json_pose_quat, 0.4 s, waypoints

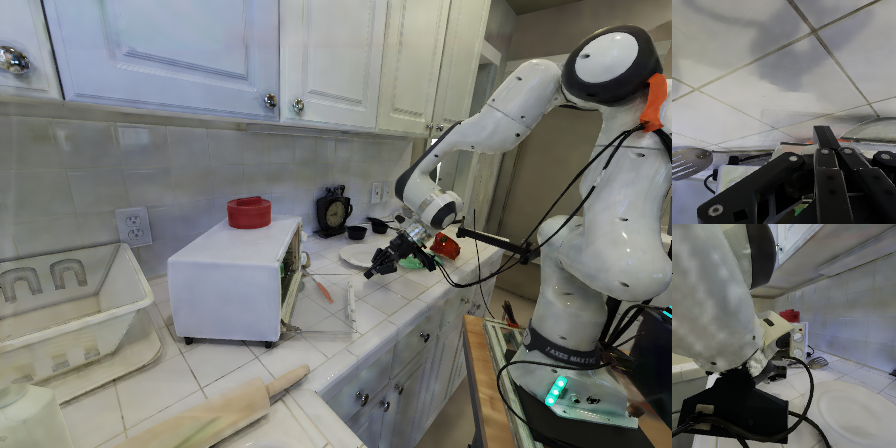R 454 -114 51, 63 32 -71, -47 88 -1, 0. Camera 326 628 448, 30 -90 -30, -94 -33 6
{"arm": {"position": [0.454, -0.114, 0.051], "rotation": [0.371, -0.227, 0.896, 0.086], "gripper": 0.000}}

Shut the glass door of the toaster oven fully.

{"arm": {"position": [0.469, -0.117, 0.029], "rotation": [0.373, -0.227, 0.895, 0.092]}}
